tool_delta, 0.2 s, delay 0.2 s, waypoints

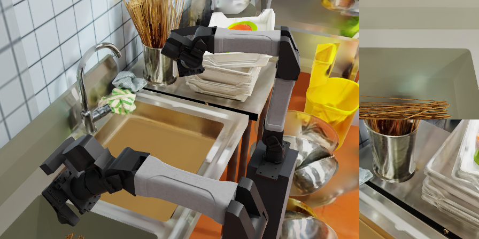R 31 792 1263, -9 52 85, 98 -11 17, 28. L -246 789 670, -70 65 31, 40 0 92, 72. Camera 1287, 0 62 79, 100 0 0

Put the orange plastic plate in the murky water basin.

R587596488495489562499 L500500500500500500500
